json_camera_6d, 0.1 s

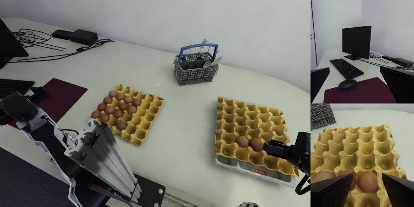R 430 147 501, 21 -7 98, 95 26 -19, 49. L -514 -29 534, -76 -50 41, 65 -61 45, 88. Camera 627, 0 -62 -79
{"right": {"position": [0.430, 0.147, 0.501], "rotation": [0.237, -0.965, -0.116, 0.949, 0.255, -0.188], "gripper": 0.049}, "left": {"position": [-0.514, -0.029, 0.534], "rotation": [-0.028, -0.612, -0.790, 0.649, -0.612, 0.451], "gripper": 0.088}}

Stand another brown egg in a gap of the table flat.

{"right": {"position": [0.430, 0.148, 0.501], "rotation": [0.234, -0.965, -0.120, 0.948, 0.254, -0.192], "gripper": 0.049}, "left": {"position": [-0.514, -0.029, 0.534], "rotation": [-0.026, -0.612, -0.790, 0.649, -0.611, 0.452], "gripper": 0.088}}
